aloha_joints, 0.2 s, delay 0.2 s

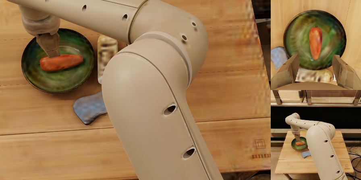R joints 23 56 38 50 -30 80 -40, 697 170 138, 0 -1 -100, 100 7 0, 91. Camera 143 18 1069, 39 -4 -92, -11 -99 0
[0.406, 0.982, 0.663, 0.865, -0.528, 1.402, -0.692, 0.45]

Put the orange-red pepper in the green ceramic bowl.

done
